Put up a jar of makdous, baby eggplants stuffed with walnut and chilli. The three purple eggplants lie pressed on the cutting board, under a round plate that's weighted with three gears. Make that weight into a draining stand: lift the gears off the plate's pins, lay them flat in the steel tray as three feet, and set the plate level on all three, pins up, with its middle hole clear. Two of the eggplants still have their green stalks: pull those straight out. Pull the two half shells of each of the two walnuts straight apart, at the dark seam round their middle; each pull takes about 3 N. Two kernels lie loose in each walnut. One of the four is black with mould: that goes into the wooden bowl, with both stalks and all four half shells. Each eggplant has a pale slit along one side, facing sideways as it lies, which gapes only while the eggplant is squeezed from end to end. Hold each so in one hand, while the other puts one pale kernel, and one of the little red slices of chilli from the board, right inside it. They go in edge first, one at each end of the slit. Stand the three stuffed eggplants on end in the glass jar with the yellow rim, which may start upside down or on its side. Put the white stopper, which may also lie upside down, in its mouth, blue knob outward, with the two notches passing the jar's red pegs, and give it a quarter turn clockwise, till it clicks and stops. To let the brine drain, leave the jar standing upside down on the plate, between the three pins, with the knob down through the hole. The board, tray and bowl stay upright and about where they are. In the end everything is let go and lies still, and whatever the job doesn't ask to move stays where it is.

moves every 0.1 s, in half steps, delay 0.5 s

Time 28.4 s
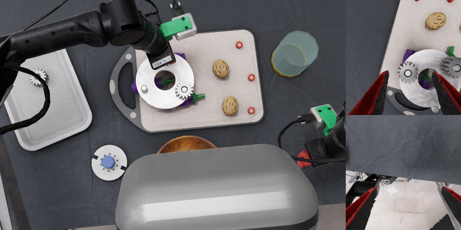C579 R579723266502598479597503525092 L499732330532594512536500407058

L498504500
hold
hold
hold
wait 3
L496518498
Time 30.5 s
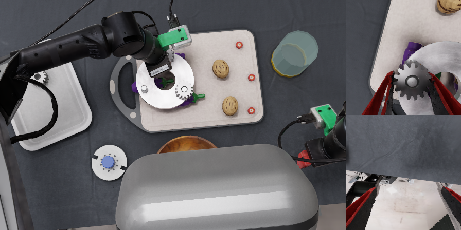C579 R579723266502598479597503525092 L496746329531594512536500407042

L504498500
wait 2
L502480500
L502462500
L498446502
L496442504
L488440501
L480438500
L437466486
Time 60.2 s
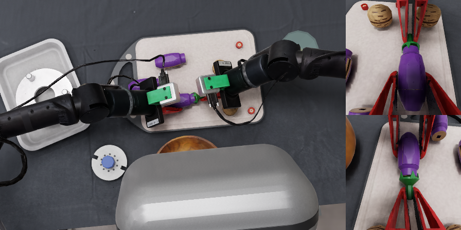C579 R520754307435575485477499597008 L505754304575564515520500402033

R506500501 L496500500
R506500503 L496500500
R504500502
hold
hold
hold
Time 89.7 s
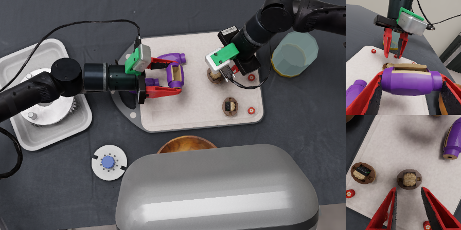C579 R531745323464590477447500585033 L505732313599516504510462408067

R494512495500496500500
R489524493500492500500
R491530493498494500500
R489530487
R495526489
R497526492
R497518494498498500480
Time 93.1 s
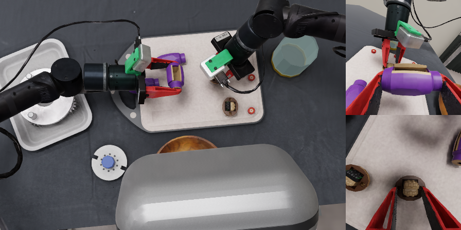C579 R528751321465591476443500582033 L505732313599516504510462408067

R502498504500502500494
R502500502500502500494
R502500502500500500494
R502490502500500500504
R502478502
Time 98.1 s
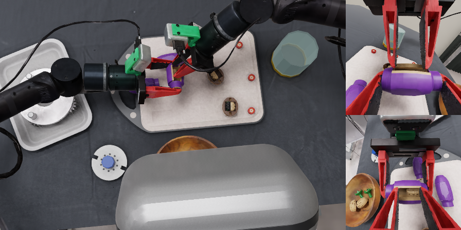C579 R503726315437569465490537592028 L505732313599516504510462408067

R637566459525504490500 L500500500516500502490
R633572457523504488500 L500500500532500503490
R617574459517504490500 L498502500538500506490
R600574464513504491500 L494504499538500506490
R565562476509504495500 L490506499532498505490
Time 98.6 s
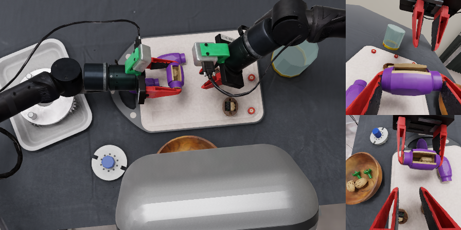C579 R521726309441578478487519597028 L505732313599516504510462408067

R536552481 L490506499528498505490
R517538490 L492506497516498502490
R507528495 L492506497
R504516500 L494506499
R502508500 L494506499
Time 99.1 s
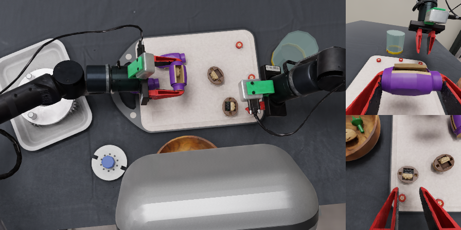C579 R545742301446584494489500599028 L506731313598517508509490401067

L494506499
L494506499
L494504501
L496502502
hold
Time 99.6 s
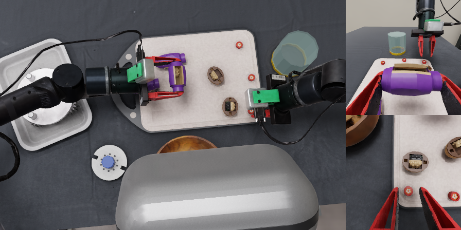C579 R549748299447584494490500600028 L506731313598517510510501400067

hold
hold
R502512500500500498506
R504524500500500498506
R502528498500500500505
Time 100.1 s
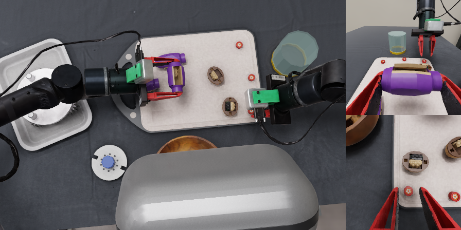C579 R549749299447584494490500599028 L505731313598517510510500401067

R502524496
R500522496
R500522498
R498514498498498500476
R498506496498500500476
R500500498500500500485
R500500498500500500495
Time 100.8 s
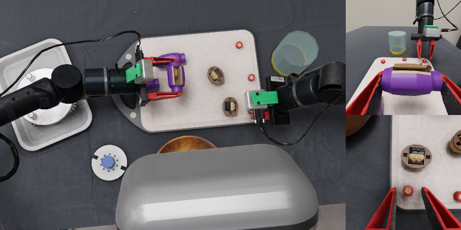C579 R549754299447585495490499599034 L505731313598517510510500401067

R500500498500500500495
R500500498498500500495
R498472500496506500505
R496444500494510501500
R477408510473538505500
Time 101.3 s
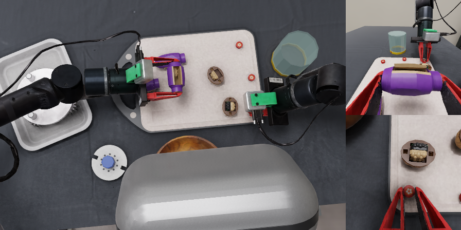C579 R549756299447585495489500599015 L505731313598517510510500401067

R466388523453568507500
R453400529439572506500
R451420527431568503500
R445444529424568498500
R439454524420564498500
R438460522420562500500
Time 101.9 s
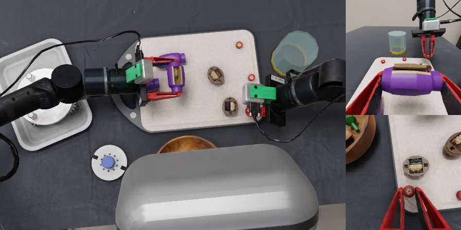C579 R545745298444582492511517598015 L505731313598517510510500401067

R438462522420562500500
R440464520418562500500
R442464518418562500500
R442466516418562500500
R444468517418562498500
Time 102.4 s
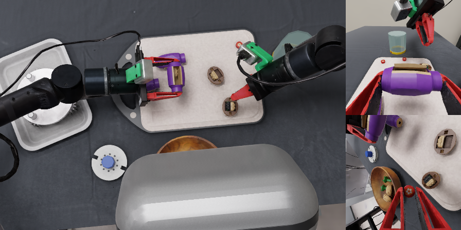C579 R534730302434572476561569540015 L505731313598517510510500401067

R444470513416564498500
R444468513416564500500
R449470507424556500500
R451474505430552501500
R466498501458532502500
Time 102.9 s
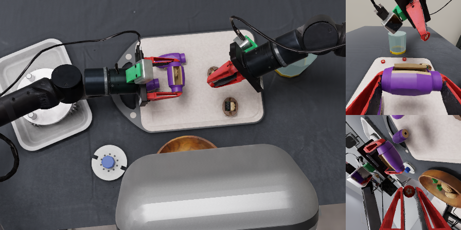C579 R520720307419552473557563447015 L505731313598517510510500401067

R479522494486510503500
R489530493492502499500
R492526497
R494514499
R498506500
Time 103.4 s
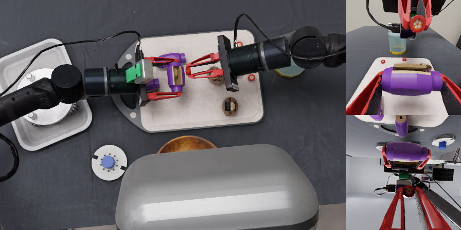C579 R508714312408539489514505401015 L505731313598517510510500401067

hold
hold
hold
R496508500
R492518499
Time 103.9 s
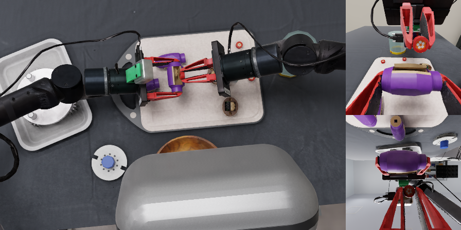C579 R505719311408538490511500401015 L505731313598517510510500401067

R490522497
R490520495
R492518497
R494518499
R496510500
R498504498
R498500500500500502514
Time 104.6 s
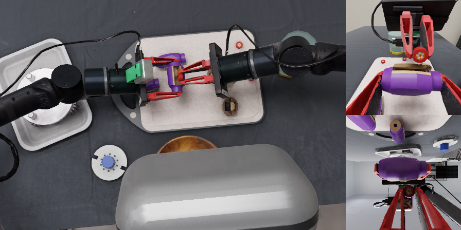C579 R504722311408538489511500401015 L505731313598517510510500401067

R498500500500500502508
hold
hold
hold
hold
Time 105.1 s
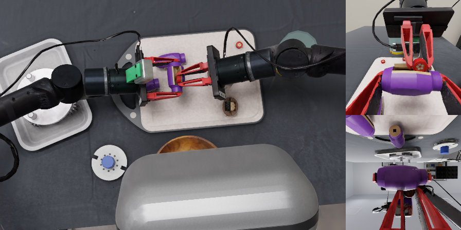C579 R504724311408538489512500401015 L505731313598517510510500401067

R516484502510498499500 L495510489514508520490
R534468501519494496500 L490518479530516539490
R544482498553478491500 L484516474551534551490
R550504503586464486500 L480516474560546558490
R545516494592456485500 L481516472562556562490
R543518492590450483500 L485514472560564562490
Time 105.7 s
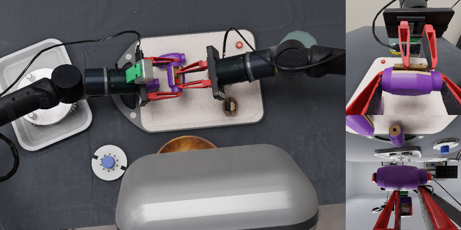C579 R503724310408538489512501401024 L505733313598519509509501400067

R543518492588446483500 L490512477556568560490
R543516494586444482500 L500510476552570560490
R543516492582440482505 L502510476546570561490
R543516492580436482505 L504510476542570561490
R543516494576432481505 L510508479531560549490
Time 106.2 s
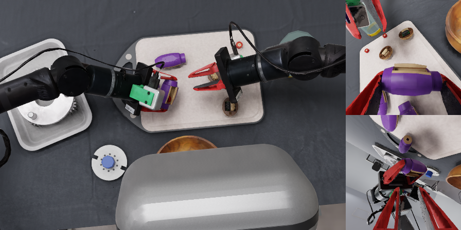C579 R512725308415551491540553425024 L499740305577564496464538415067

R541516492574428481500 L512512481520548540490
R541516492570426481500 L511524487512530525490
R541516490566424481500 L513536489505516513490
R541518492562420480500 L509542493502506504490
R541518492560418478500 L504540498
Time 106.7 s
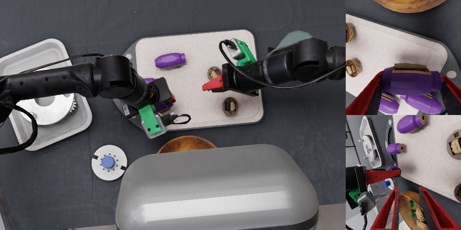C579 R521731305429570493569572511028 L494745300527596497408524469067

R537516492552424479505 L504524498500500500525
R531514489544426480505 L504510498500500500525
R519520494527452487500 L506502499500502500520
R509526495513478495500 L506500501
R503528494504492498500 L506500501
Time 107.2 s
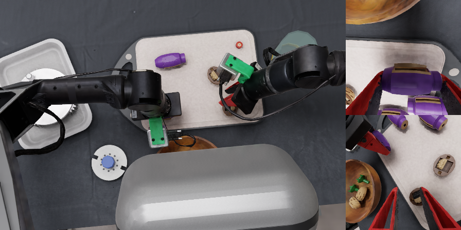C579 R531737302446584496539529587029 L494752297510600501401510489067

R503526494 L506500501
R502516498
R500506498
hold
hold
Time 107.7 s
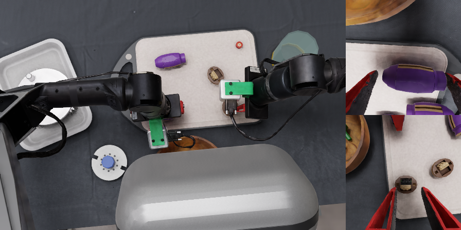C579 R537742301457590500499499600033 L495754297510600501401510489090

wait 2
R502512502 L500472500
R502524500500502500500 L498446500
R502528498 L481434530502496504500
R500524496 L462442559501490510500
R500520498 L444458579501484514500
R500520498 L437468588501482514500
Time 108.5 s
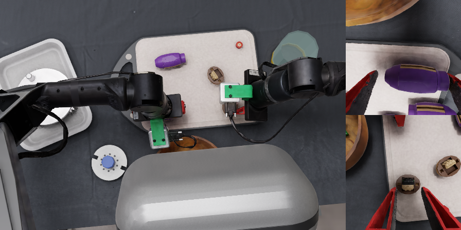C579 R537744301457590500499500600033 L495754297510600501401510490090

R500514498 L454492562499488510500
R498506498 L470512535499492506500
L487522509
L494524499
L498512500
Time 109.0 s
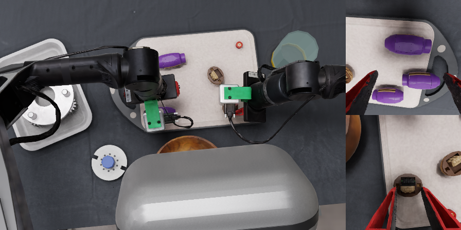C579 R538750301457590500499499600033 L490742307504600500401504484090

L500504500
hold
hold
hold
hold
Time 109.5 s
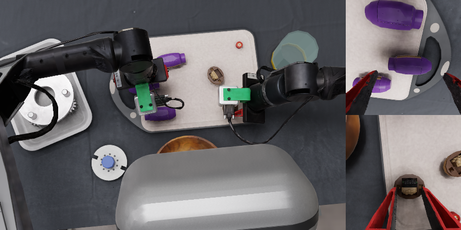C579 R538751301457590500499500600033 L484745313500600500402500479090

R500500500500500500480 L500516502
R500500500500500500480 L501534506500502502500
R500500500500500500488 L502542502
R500500500500500500494 L506538499
R500500500500500500494 L504532498
R500500500500500500494 L502530498
R500500500500500500504 L500518498500502498460
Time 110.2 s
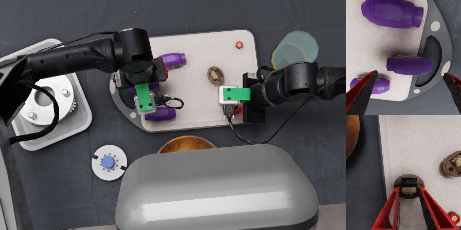C579 R538751301457590500499500600023 L483747314499600500402499479090

L502508498500502498460
L500502500500500500460
L494508497500498500460
L494508497500498500460
L494508497500498500460
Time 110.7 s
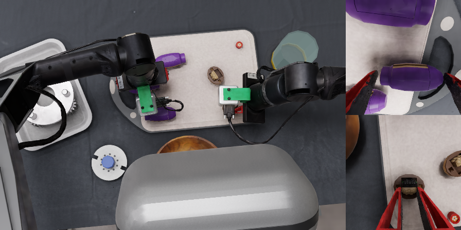C579 R538751301457590500499500600020 L484754315499600500402499480090

L494506497
L496506498
L494506497
L496506498
L496506498
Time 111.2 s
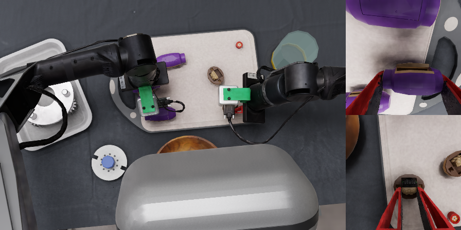C579 R538751301457590500499500600020 L485754315500600501402500482067

L496506498
L494506497
L496506498
L496506498
R500490500 L496482498
R500478500 L496458498
R494456503502498500500 L506444501494486481490
R487438505506498503500 L517436508494474461490
R450420513519492516500 L517448512489460447490
R418410518528486525500 L515460508482454440490
R398404518533484527500 L518466506476448437490
R388400515537482530500 L522468502472446437490
R397408510533484527500 L524470500470446435490
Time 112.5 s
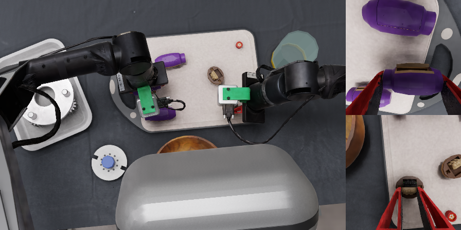C579 R536747301457590500499500600020 L487750313510599497404508474067

R409420507530486521500 L526468501470448435490
R439464508519490512500 L528468501470452435490
R461500508509494507500 L532466499470456435490
R481518508 L532470499474466441490
R493524505 L530472499479474448490
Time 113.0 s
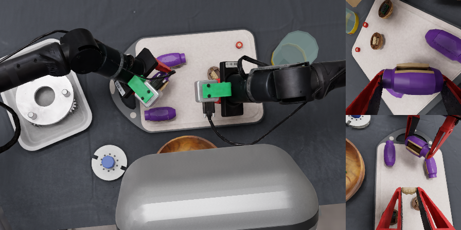C579 R517726305439578516492475596020 L495741313563578496440545434067

R496514500 L526476503484484460490
R498506500 L522478502487492471490
L518480504494498483490
L518480500497502492490
L514482501
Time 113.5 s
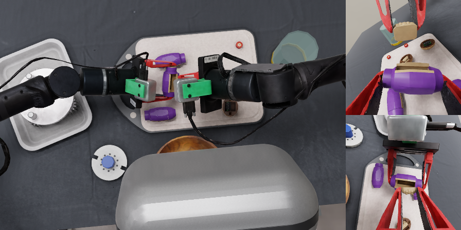C579 R506721308432570521490462592020 L502735313594532512496544410067

L512482503
L512482501
L514480501
L510486501
L506488503
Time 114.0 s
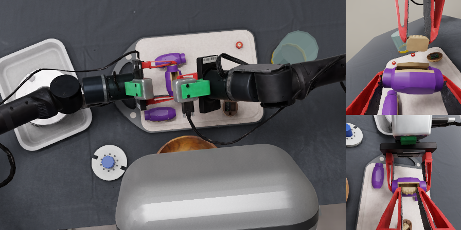C579 R505722308432570521490463592020 L503734313597518518510537408067

L502494502
L502496500
hold
hold
R500510504
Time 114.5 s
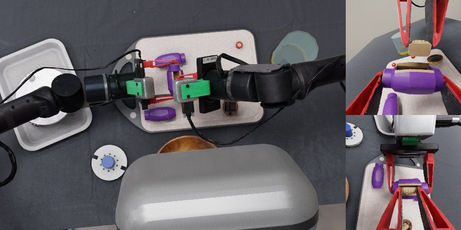C579 R505722308432570521490463592020 L504733313597517517510537408067

R499518506
R497524506
R495522506
R496514502
R498506500
R500500498500500500514
R500500500500500500508
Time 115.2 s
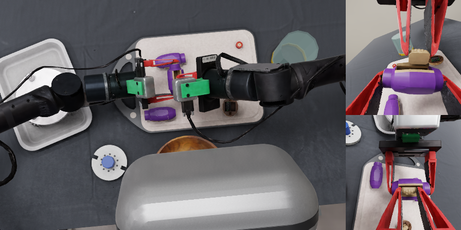C579 R505724309432570521490462592020 L505732313597517517510537408067

hold
hold
hold
hold
R515486495496508500500
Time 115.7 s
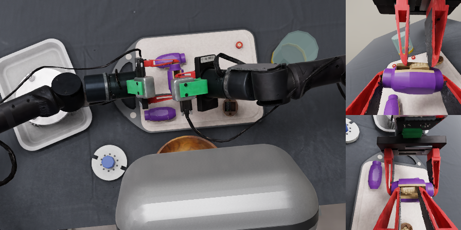C579 R504727309432570521490462592026 L505732313597517517510537408067

R529474491492514497500
R566498507479542494500
R601530532469570491500
R621550540469584493500
R625558535468588495500
R626560531472588497500 L500500500484500498490
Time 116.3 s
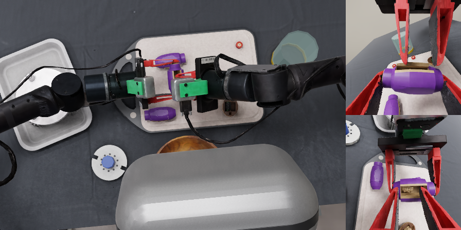C579 R505726308432570521493465593028 L505732313597517517510537408067

R626560531476590500500 L500500500468500497490
R610554525484578502500 L500500502464502496490
R596548522490568503500 L498500502464500496490
R563542512494540499500 L498502502468500497490
R534540503496516498500 L498502500472500497490
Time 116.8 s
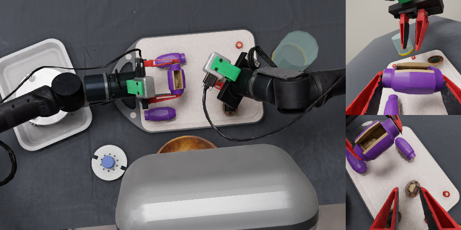C579 R528734315454580538553490584028 L505732313597517517510534407067

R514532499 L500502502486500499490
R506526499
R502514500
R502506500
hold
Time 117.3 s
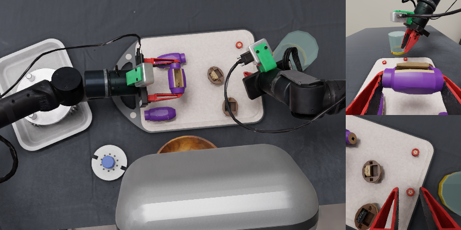C579 R548744320475584548589500546028 L505732313598517511511503401067

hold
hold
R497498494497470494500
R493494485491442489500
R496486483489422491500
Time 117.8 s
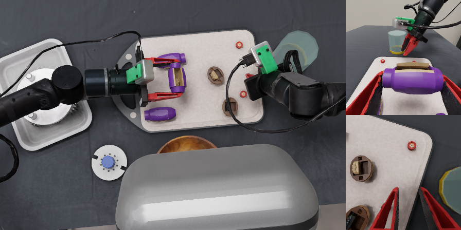C579 R549749320476585547590500544028 L505732313598517510511500401067

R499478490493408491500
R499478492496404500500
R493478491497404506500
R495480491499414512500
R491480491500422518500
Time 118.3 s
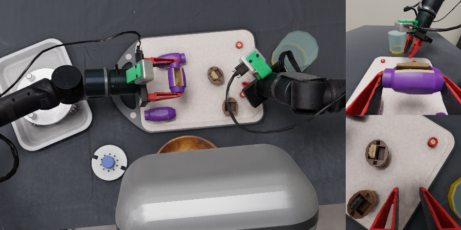C579 R546749316467588534571499570028 L505732313598517510511499401067

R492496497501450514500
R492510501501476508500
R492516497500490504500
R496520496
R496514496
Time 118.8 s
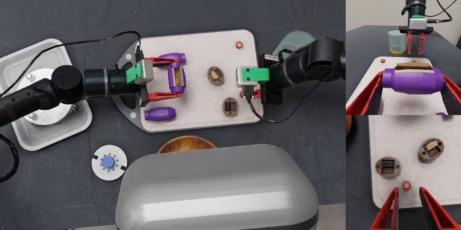C579 R546746310452587494490501599028 L505732313598517510511499401067

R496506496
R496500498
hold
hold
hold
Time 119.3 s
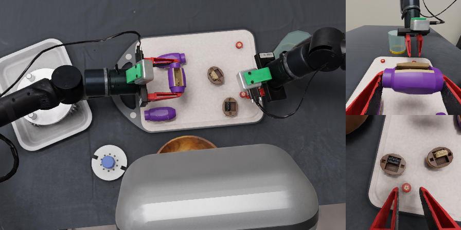C579 R545748310449585487473499596028 L505732313598517510511499401067

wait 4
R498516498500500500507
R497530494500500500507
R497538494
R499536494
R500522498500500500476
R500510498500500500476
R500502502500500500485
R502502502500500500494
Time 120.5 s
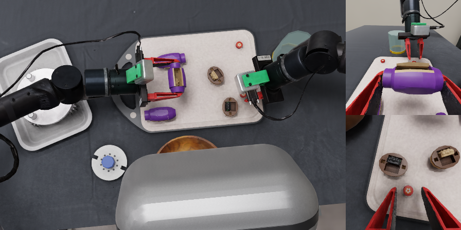C579 R544752309449585486473499596034 L505732313598517510511499401067

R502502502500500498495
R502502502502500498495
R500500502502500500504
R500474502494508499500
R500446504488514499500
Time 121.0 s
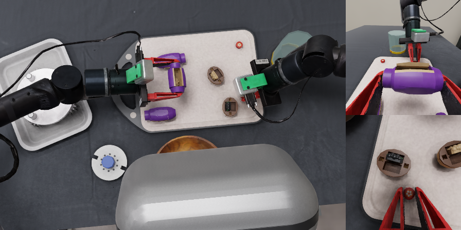C579 R544755309449584485472500596016 L505732313598517510511499401067

R495426510464544500500
R494422518442574500500
R498424522436582500500
R500426522436584502500
R494430521434584501500
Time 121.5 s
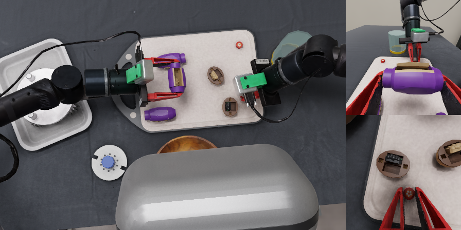C579 R543754308448584485476503597016 L505732313598517510511499401067

R490434519430582499500
R478440516426578499500
R471442513424574500500
R459450510422570500500
R451456509420568500500
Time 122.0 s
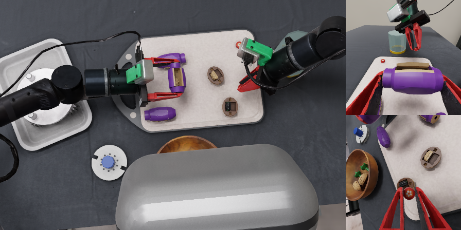C579 R540737310435573478536554576016 L505732313598517510511499401067

R437464506415562502500
R424468498413558503500
R414474497411556505500
R412478495409554507500
R414484491413550505500
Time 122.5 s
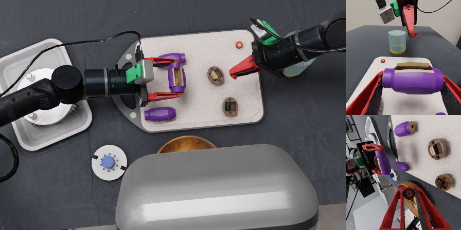C579 R533724313422560482563576485015 L505732313598517510511499401067

R419484490421546506500
R443504486453528505500
R467524485480508504500
R485532488490502501500
R492526495
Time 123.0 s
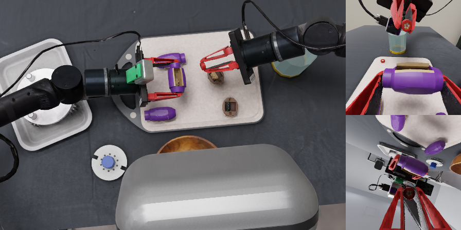C579 R515717316411544487528530409015 L505732313598517510511499401067

R496512498
R498504498
hold
hold
hold
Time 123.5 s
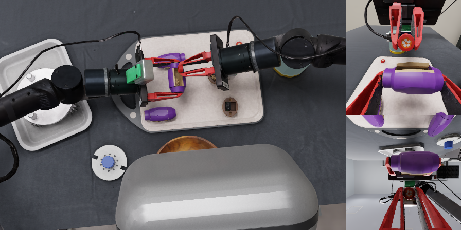C579 R505719314408538490511501401015 L505732313598517510511499401067

R498508500
R494516499
R494520499
R494518497
R498510498
R498504500
R500500500500500500514
